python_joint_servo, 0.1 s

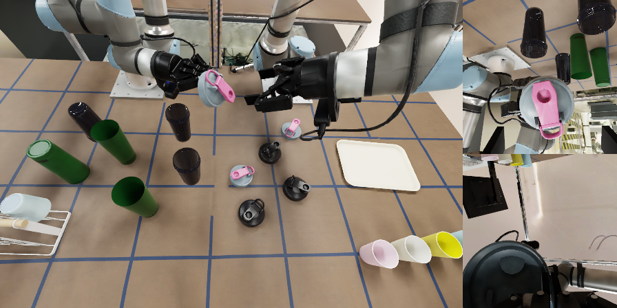R joints 89 -105 129 -40 21 21, 380 1 356, 37 93 8, -93 36 11, 4. L joints -84 -102 -78 -133 41 -41, 468 89 406, -36 -79 -50, 91 -41 -1, 88. Camera 819 15 709, -50 7 -86, 2 100 6
right.servo_j([1.549, -1.832, 2.257, -0.706, 0.358, 0.371])
right.gripper.move(0.004)
left.servo_j([-1.467, -1.774, -1.354, -2.313, 0.724, -0.708])
left.gripper.move(0.088)

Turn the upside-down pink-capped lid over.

right.gripper.move(0.000)
left.servo_j([-1.516, -1.749, -1.436, -2.204, 0.700, -0.860])
